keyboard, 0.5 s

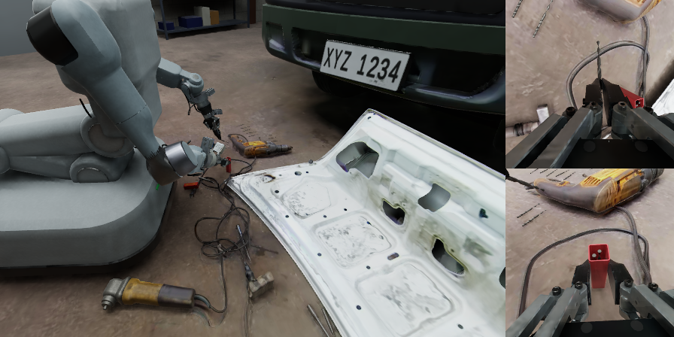R -124 769 1122, 40 58 71, 87 0 -49, 19. L -171 698 1235, 35 93 -6, 78 -33 -54, 4. Camera 829, 0 58 81, 100 0 0

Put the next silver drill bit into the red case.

R> x19 L> d12 r28 s33 k14 q12 j8 x4
